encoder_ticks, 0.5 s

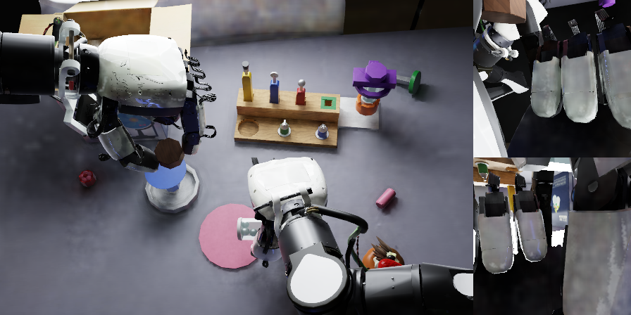R joints -28 -83 42 -88 -68 48, 375 10 54, 2 66 -75, -100 4 0, 26, tips 40 97 68, 43 45 73, 22 73 5, 37 71 -9, 48 71 -25. L joints 1 -59 79 114 -56 -48, 415 113 202, -69 -33 -64, 40 -91 3, 29, tips 45 -98 70, 44 -43 73, 22 -72 11, 34 -72 -3, 47 -70 -18. Camera 136 -7 712, 47 7 -88, 1 -100 -8
1726,1103,2529,1052,1269,2600,26,40,97,68,43,45,73,22,73,5,37,71,-9,48,71,-25,2058,1381,2952,3341,1409,1506,29,45,-98,70,44,-43,73,22,-72,11,34,-72,-3,47,-70,-18

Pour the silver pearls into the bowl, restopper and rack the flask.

1684,1166,2510,982,1343,2713,18,40,97,67,43,45,73,22,73,5,37,71,-9,48,71,-25,2058,1381,2952,3341,1409,1506,16,45,-98,70,44,-43,73,22,-72,11,34,-72,-3,47,-70,-18
